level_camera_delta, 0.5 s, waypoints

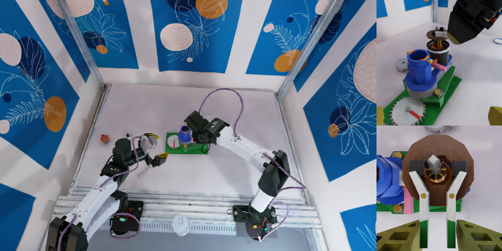R 85 806 468, -1 87 49, 100 1 -1, 25. L -102 790 403, 82 24 52, 54 0 -84, 88. Camera 991, 2 84 55, 100 -3 0

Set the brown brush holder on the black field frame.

R501508501501499499488 L500500500500500500501
